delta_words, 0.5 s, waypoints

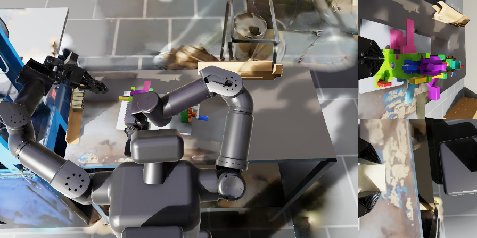R -156 1154 590, 1 100 10, -100 0 9, 45. L -332 1107 826, 82 57 -8, -9 0 -100, 0. Camera 1276, 0 85 52, 100 0 0

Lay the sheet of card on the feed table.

R left 26 down 4 away 4 tipaway 0 close 11 L right 0
